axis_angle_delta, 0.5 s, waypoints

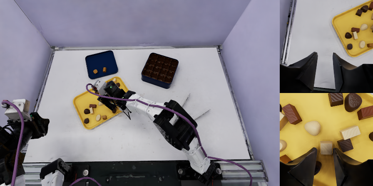R 352 131 26, 36 60 -72, 86 -52 0, 33. L 197 357 210, 84 7 -54, 8 -100 0, 30. Camera 25 -43 803, 44 1 -90, -1 -100 -1

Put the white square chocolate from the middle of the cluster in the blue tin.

right position: 0.2 0.1 0.3; rotation: 0.91 -0.42 0.00 0.7; gripper: 2.0
left position: 0.0 0.0 0.0; gripper: 3.1
